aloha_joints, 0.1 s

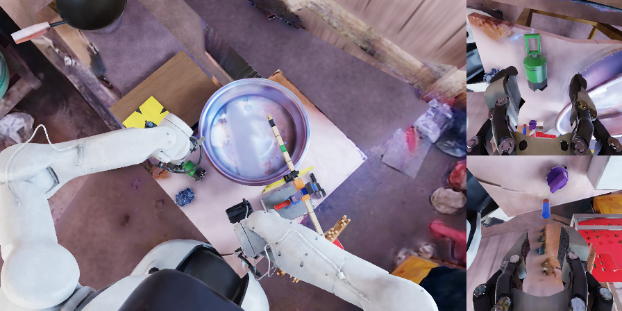R joints 13 -73 -33 -108 13 32 66, 262 -78 99, -9 -14 -99, 84 -55 0, 39. L joints -139 39 150 -102 -136 51 74, 378 249 79, 6 -1 -100, 99 -9 6, 65. Camera 236 -1 1176, 19 12 -97, 51 -86 0
[-2.419, 0.688, 2.618, -1.779, -2.372, 0.882, 1.292, 0.54, 0.224, -1.279, -0.576, -1.890, 0.226, 0.553, 1.143, 0.33]

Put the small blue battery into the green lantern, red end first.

[-2.493, 0.673, 2.725, -1.781, -2.405, 0.841, 1.262, 0.55, 0.212, -1.278, -0.588, -1.883, 0.217, 0.549, 1.131, 0.33]
